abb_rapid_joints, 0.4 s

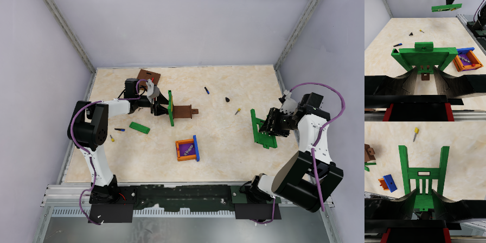R joints -30 74 56 -53 -28 -13, 246 -362 131, 46 27 -85, -13 -92 -36, 44. L joints -12 115 66 12 74 37, 392 64 107, 2 -99 -15, -100 -2 1, 44. Camera -108 -19 862, 48 3 -88, 0 -100 -3
T_ROB_R: MoveAbsJ [-29.7,74.3,56.4,-53.4,-27.9,-13.1], vmax, fine, tool0;
T_ROB_R: g_MoveTo 43.6;
T_ROB_L: MoveAbsJ [-11.9,115.2,65.7,12.1,74.5,36.9], vmax, fine, tool0;
T_ROB_L: g_MoveTo 43.9;

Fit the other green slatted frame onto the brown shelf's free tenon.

T_ROB_R: MoveAbsJ [-23.2,84.6,64.7,-56.1,-37.3,11.4], vmax, fine, tool0;
T_ROB_R: g_MoveTo 31.9;
T_ROB_L: MoveAbsJ [-11.8,115.6,65.7,13.5,76.5,37.0], vmax, fine, tool0;
T_ROB_L: g_MoveTo 31.5;
